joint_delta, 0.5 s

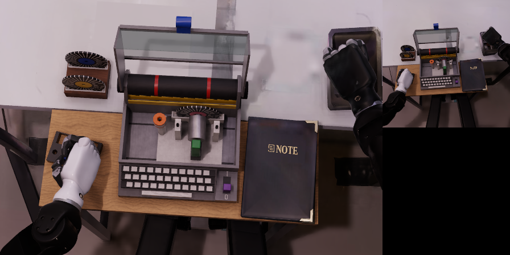R joints -54 -43 49 27 -67 -2 -2, 635 -338 131, 54 0 -84, 68 59 44, 22, tips -28 93 160, -33 138 175, -34 100 113, -51 109 108, -69 116 101. L joints -23 35 -33 -21 108 -19 -47, 469 221 61, 50 64 -58, 75 -65 -7, 37, tips -11 106 153, -10 170 148, 8 124 97, 22 122 94, 44 125 93. Camera 157 -28 1267, 28 -1 -96, -2 -100 0

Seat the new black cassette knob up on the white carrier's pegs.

R534419539349439449405507t500500500i500500500m500500500 L448664433548366495763506t500500500i500500500
